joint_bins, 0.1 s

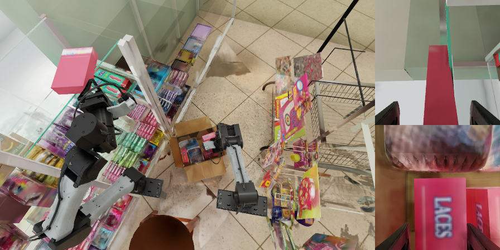R joints 14 202 130 -25 -24 -103, 347 -76 156, -19 38 -91, 90 43 -2, 49. L joints -25 38 68 -31 -52 90, 211 279 1032, 89 45 0, -1 0 -100, 62. Camera -72 -74 1496, 40 13 -91, 16 -98 -7

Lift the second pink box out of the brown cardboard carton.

128 129 129 128 128 128 130 128 128 128 128 128 128 160
